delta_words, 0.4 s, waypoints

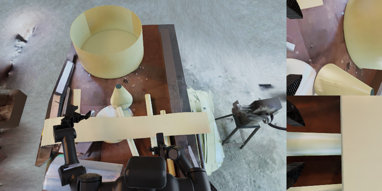R 105 1411 263, -17 94 29, 98 14 11, 74. L -460 1241 535, 27 59 76, 94 2 -34, 105. Camera 1440, 1 88 47, 100 -1 0

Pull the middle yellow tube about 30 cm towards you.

R left 1 away 2 tipaway 0 close 37
